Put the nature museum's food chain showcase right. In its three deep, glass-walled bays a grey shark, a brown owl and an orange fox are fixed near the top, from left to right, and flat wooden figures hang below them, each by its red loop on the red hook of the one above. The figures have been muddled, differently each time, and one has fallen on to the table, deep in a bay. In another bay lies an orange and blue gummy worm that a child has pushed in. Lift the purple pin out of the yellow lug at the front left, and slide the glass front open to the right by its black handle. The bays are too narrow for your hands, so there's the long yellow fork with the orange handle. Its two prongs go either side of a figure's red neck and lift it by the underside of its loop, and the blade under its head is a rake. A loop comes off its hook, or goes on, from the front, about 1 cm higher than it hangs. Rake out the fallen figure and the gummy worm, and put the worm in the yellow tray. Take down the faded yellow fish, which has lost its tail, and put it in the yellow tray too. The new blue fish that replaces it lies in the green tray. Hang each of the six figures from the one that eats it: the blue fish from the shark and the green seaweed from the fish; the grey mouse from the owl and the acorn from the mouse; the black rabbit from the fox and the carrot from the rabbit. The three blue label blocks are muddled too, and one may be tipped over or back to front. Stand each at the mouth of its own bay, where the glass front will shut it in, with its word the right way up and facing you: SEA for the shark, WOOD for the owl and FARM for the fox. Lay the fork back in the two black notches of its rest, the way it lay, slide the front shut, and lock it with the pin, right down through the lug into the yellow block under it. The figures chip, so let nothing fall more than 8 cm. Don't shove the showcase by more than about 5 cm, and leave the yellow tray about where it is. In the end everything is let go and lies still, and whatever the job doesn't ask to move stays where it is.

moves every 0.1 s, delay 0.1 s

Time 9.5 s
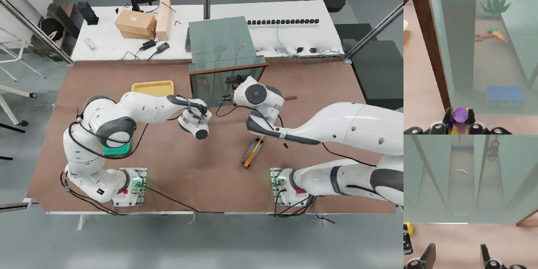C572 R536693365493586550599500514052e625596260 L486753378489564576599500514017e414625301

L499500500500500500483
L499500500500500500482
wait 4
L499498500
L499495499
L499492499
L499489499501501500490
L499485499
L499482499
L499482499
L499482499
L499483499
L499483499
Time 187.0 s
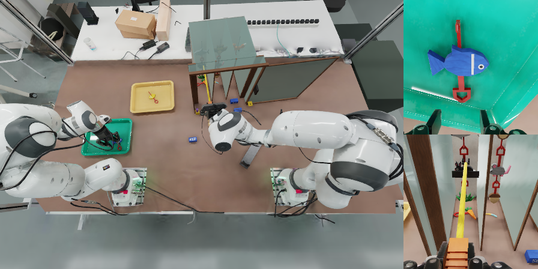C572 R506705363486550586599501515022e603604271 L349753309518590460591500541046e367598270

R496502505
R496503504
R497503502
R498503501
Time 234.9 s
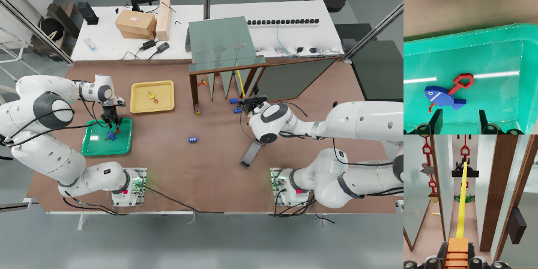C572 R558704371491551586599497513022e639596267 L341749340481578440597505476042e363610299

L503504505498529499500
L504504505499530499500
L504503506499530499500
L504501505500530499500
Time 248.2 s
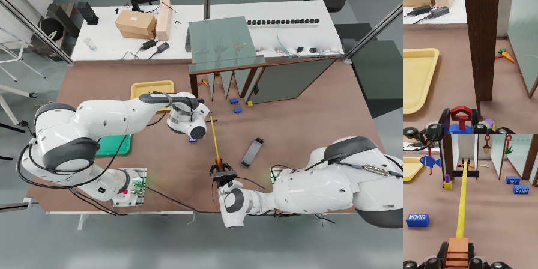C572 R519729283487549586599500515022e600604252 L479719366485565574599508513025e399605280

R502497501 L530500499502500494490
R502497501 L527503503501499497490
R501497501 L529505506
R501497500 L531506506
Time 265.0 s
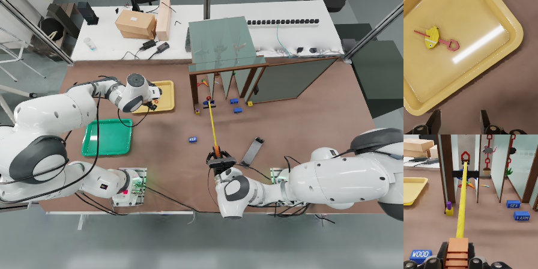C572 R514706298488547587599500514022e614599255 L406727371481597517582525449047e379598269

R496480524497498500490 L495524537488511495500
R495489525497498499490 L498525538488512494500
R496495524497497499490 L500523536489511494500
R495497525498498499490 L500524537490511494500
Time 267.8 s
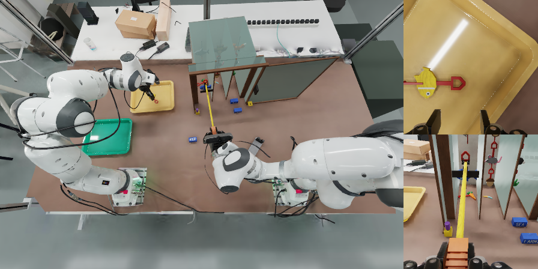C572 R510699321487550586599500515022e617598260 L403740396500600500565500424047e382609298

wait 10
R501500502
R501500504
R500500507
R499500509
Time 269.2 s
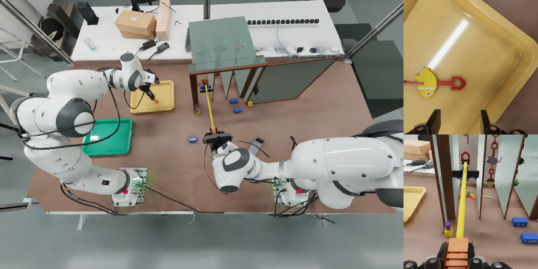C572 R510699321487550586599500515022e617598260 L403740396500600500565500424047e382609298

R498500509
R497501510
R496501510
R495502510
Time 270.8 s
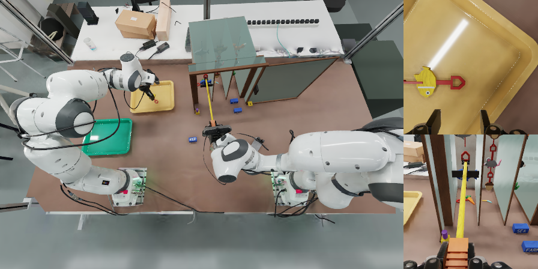C572 R510698331488550586599500514022e615598262 L403740395500600500565500424047e382609298

R493502512
R493502512500497501490
R494502511500497501490
R494502512
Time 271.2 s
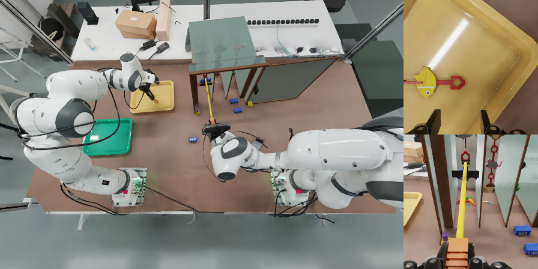C572 R509698333488550586599500514022e615599263 L403740395500600500565500424047e382609298

R494502512
R494502511
R494502511
R494502511
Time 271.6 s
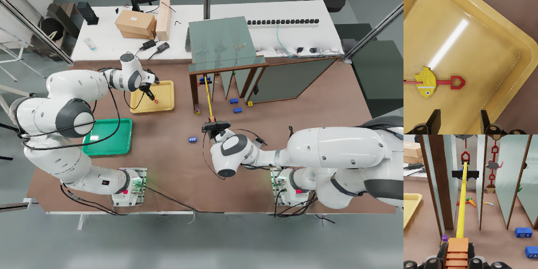C572 R509698336487550586599501514022e614599263 L403740395500600500565500424047e382609298

R494502511
R494502512
R494502512
R494502511
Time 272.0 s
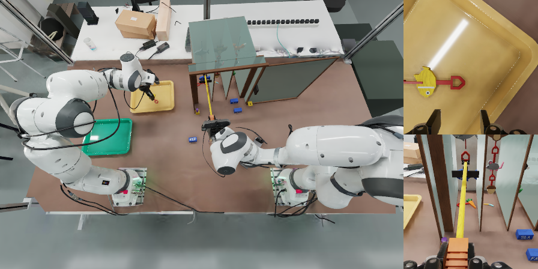C572 R508698338487550586599501514022e614599264 L403740395500600500565500424047e382609298

R494502511
R494502512
R494502511
R494502512
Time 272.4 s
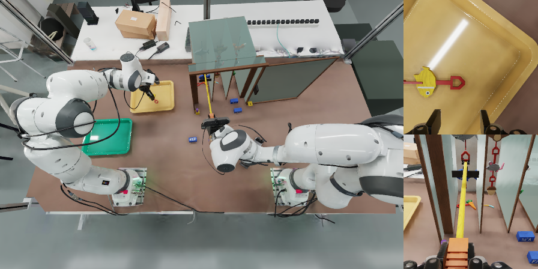C572 R508698341487550586599501514022e613599265 L403740395500600500565500424047e382609298

R494502512
R494502511
R494502512
R495502512
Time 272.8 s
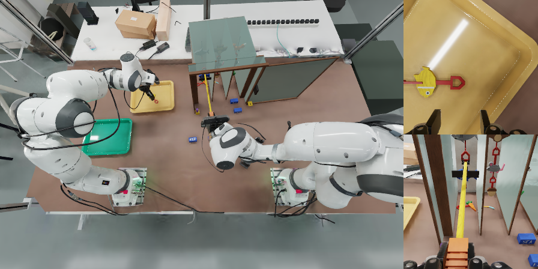C572 R508698343487550586599501514022e612599265 L403740395500600500565500424047e382609298

R495502511
R495502512
R495502512
R495502511
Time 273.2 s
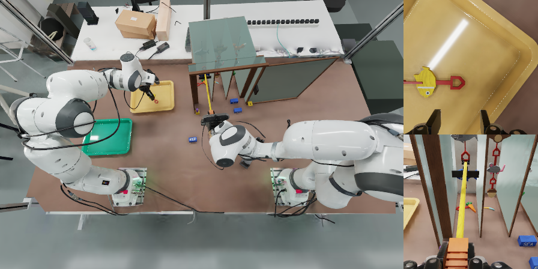C572 R508698346487550586599501514022e612600266 L403740395500600500565500424047e382609298

R496502512
R496502512
R496502511
R495501511
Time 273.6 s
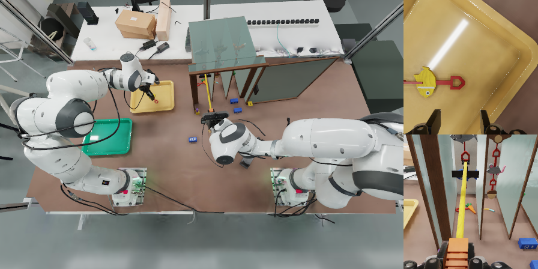C572 R508699349487550586599501514022e611600267 L403740395500600500565500424047e382609298

R495501512
R495501511
R495502512
R496502512
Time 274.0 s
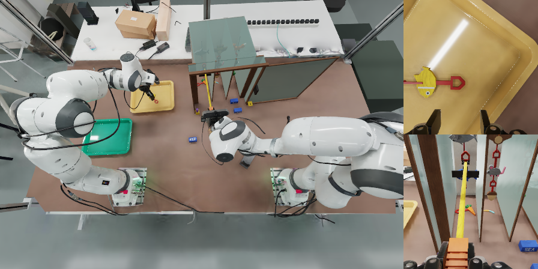C572 R508698351487550586599501514022e611600267 L403740395500600500565500424047e382609298

R496502511
R496502511
R495502512
R495502511501498499490
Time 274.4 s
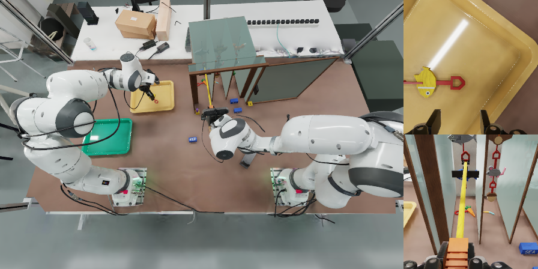C572 R508699353487550586599501514022e610600268 L403740395500600500565500424047e382609298

R495502512
R495502512
R496501511
R496501512
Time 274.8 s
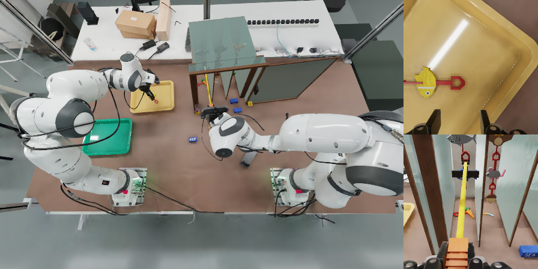C572 R508699356488549586599500514022e609601269 L403740395500600500565500424047e382609298

R496501512
R496501511
R496502509
R495502506
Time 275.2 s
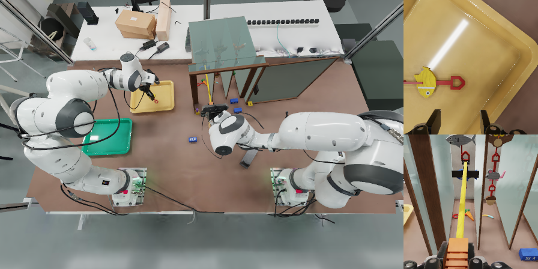C572 R508699358488549586599500513022e609601269 L403740395500600500565500424047e382609298

R495502504
R495501503
R496501503
R496501503
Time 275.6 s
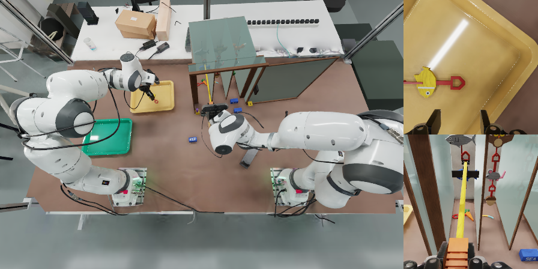C572 R508699359488549586599500514022e608601270 L403740395500600500565500424047e382609298

R497501503
R498501502
R498500500
R498500499
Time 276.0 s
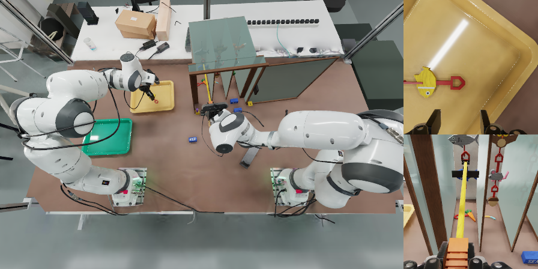C572 R507699360486549586599500516022e608601270 L403740395500600500565500424047e382609298

R499500498
hold
hold
hold
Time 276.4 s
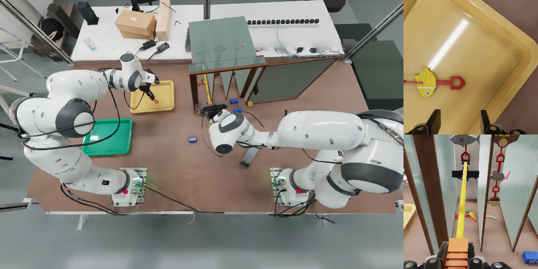C572 R506699359486549586599500516022e608602270 L403740395500600500565500424047e382609298

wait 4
R500500501
R500499503
R499500505
R498500507
R497500508
R497500509
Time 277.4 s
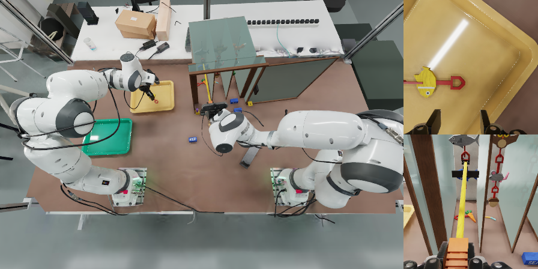C572 R507699361486549586599500516022e608602270 L403740395500600500565500424047e382609298

R496501510
R496501511
R497501509
R497501510
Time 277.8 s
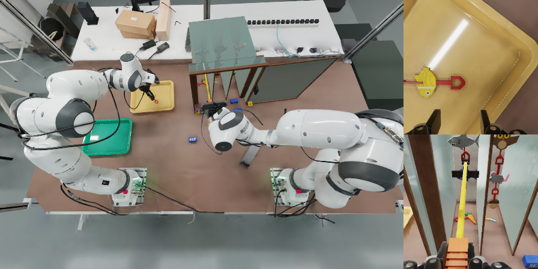C572 R506699363487549586599500515022e607602271 L403740395500600500565500424047e382609298

R498501511
R498501509
R498500507
R498500505
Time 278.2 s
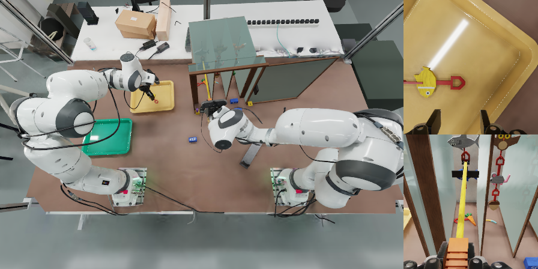C572 R506699365487548586599500515022e606602271 L403740395500600500565500424047e382609298

R499500504
R499500503
R499500503
R499500503
R499501502
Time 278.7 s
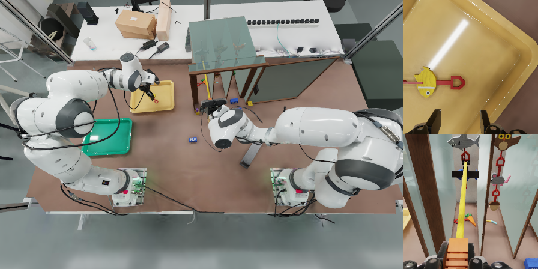C572 R506699365486549586599500516022e606603271 L403740395500600500565500424047e382609298

hold
R498501499
R498501498
R499500498
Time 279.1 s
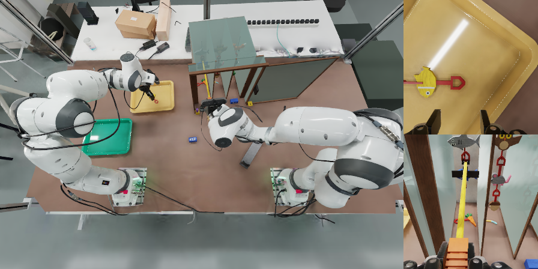C572 R506699366486549586599500516022e606603272 L403740395500600500565500424047e382609298

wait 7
R501501500
R501503500
R501507500499500499490
R501511500
R501514500499500498490
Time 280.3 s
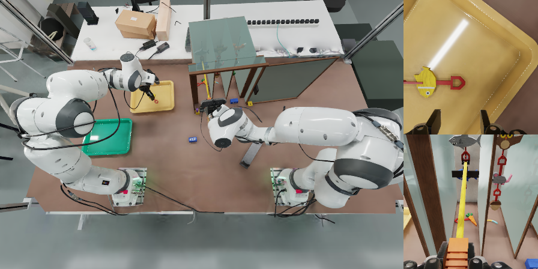C572 R506700366486549586599500516022e605603272 L403740395500600500565500424047e382609298

R501515500
R500513500499500498490
R500510499
R501507497
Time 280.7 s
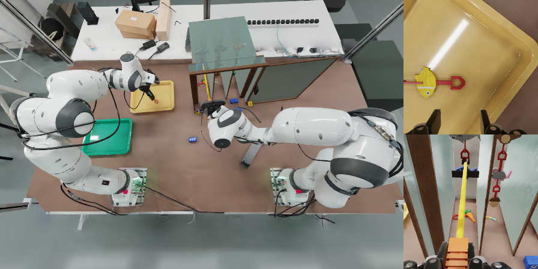C572 R506703366487550586599498516022e604604272 L403740395500600500565500424047e382609298

R502504495
R503502494
R504502494
R504502495
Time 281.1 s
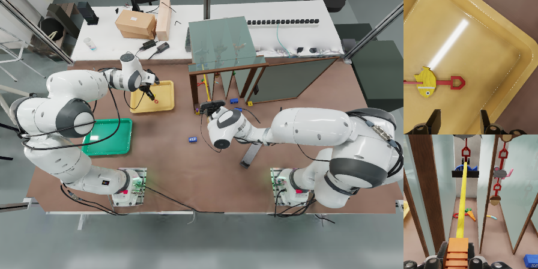C572 R506704365487550585599497517022e603604272 L403740395500600500565500424047e382609298

R505502496
R506501497
R506501497
R506501497
R506501497
R505501497
R504500497
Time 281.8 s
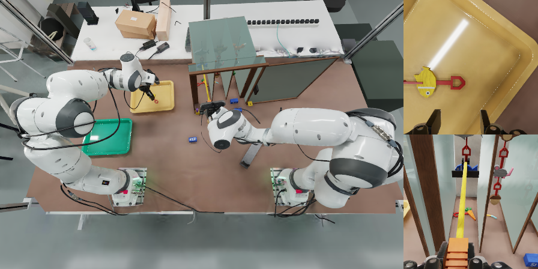C572 R506705365487551585599497517022e603604272 L403740395500600500565500424047e382609298

R503498498
R502497498
R501497498
R501497498
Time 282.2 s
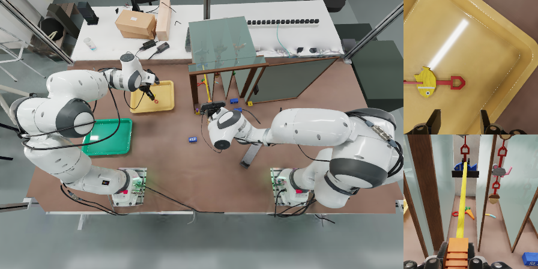C572 R507705364488551585599497516022e603604272 L403740395500600500565500424047e382609298

R501498498
R501498499
hold
hold
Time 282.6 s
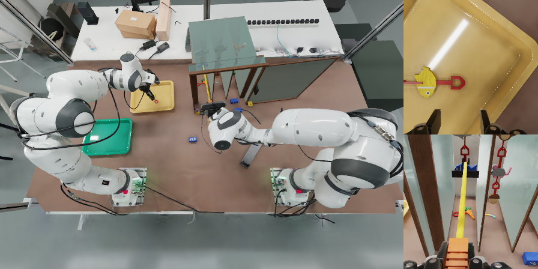C572 R507704364487550585599498516022e604603272 L403740395500600500565500424047e382609298

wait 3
R501501499499499499490
R501501497
R502500493
R503499490
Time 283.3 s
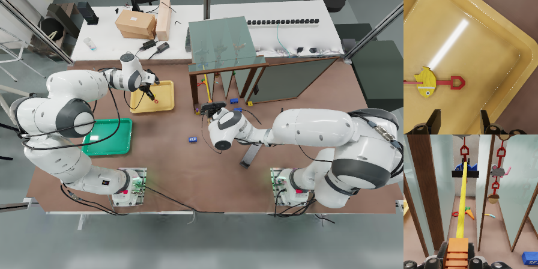C572 R507704363487551585599497516022e605603272 L403740395500600500565500424047e382609298

R504498487499498500490
R505497486
R506499480
R506502474500500501490
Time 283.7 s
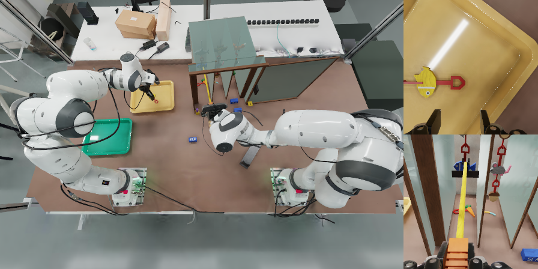C572 R508704360486551585598497517022e606602271 L403740395500600500565500424047e382609298

R505504468501501502490
R505505464502502503490
R504504461502502502490
R505503461
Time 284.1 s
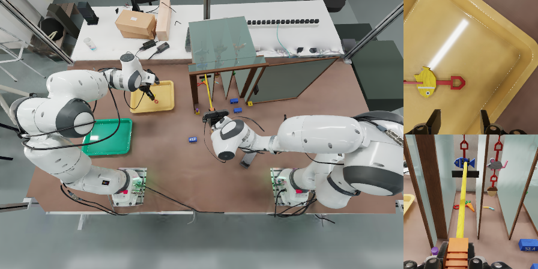C572 R510706350486549586599499516022e608601268 L403740395500600500565500424047e382609298

R506501461
R507500460
R509499457
R510499453
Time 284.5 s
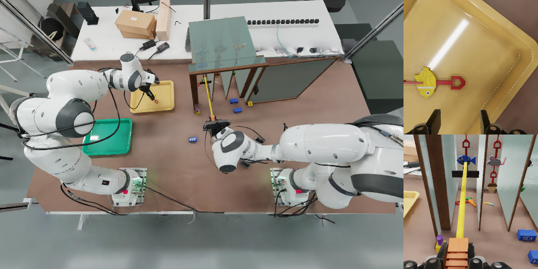C572 R510707338486548587599499517022e610600265 L403740395500600500565500424047e382609298

R509499464
R511500463
R513502462
R513502464
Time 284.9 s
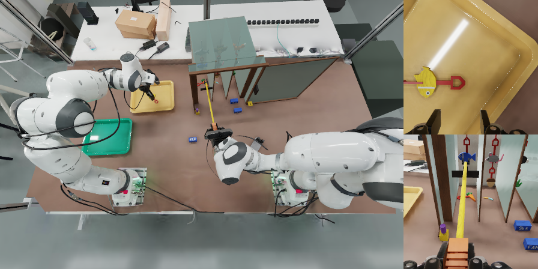C572 R512706328486548587599499517022e613599262 L403740395500600500565500424047e382609298

R522509469498502501490
R531514476498503501490
R539519481498503500490
R543521484498504500490
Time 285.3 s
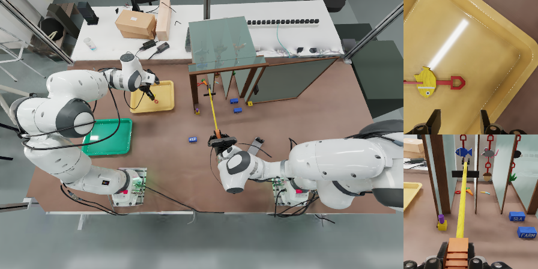C572 R519710319486548587599500516022e616598260 L403740395500600500565500424047e382609298

R544520485498503500490
R544520485499503500490
R532512488
R531512489
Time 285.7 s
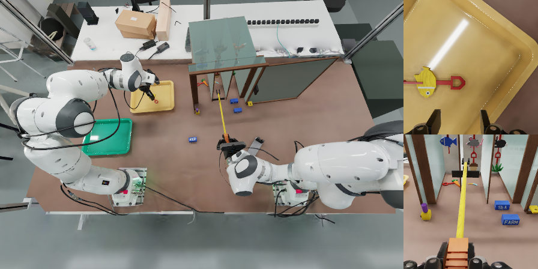C572 R531717316489549587599500513022e619597260 L403740395500600500565500424047e382609298

R532512489
R536515488500501501490
R528511490
R529511489500501501490
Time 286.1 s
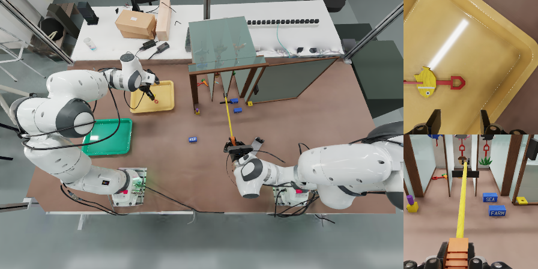C572 R541723314491549587599500511022e622597259 L403740395500600500565500424047e382609298

R530511489
R534514489
R526510491
R528510493501500501490
